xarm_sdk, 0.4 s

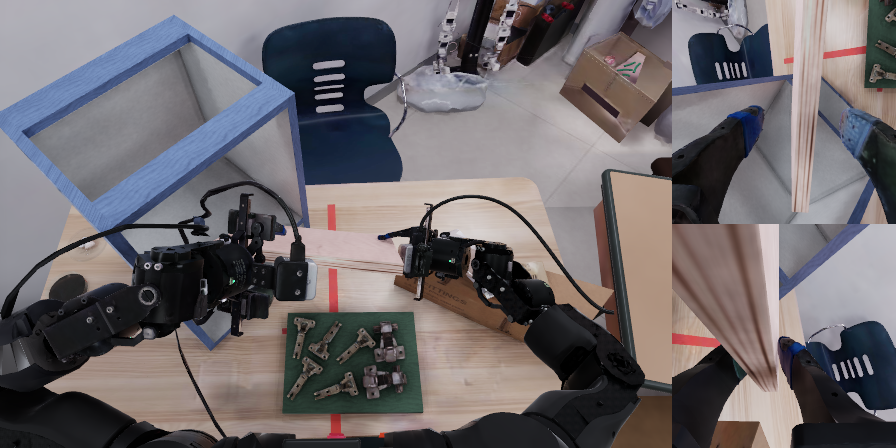R 376 -81 233, 40 84 -36, 79 -11 61, 17. L 266 76 411, 54 -39 -75, -78 11 -62, 56. Camera -2 1 925, 52 0 -85, -2 -100 -1
right.set_servo_cartesian([376.3, -81.4, 232.6, 120.9, -44.9, 131.5])
right.set_gripper_position(150)
left.set_servo_cartesian([266.2, 76.3, 410.9, -140.3, -14.1, -109.7])
left.set_gripper_position(501)

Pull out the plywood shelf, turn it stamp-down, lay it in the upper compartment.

right.set_gripper_position(0)
left.set_servo_cartesian([273.0, 65.1, 390.4, -140.8, -14.0, -109.4])
left.set_gripper_position(504)
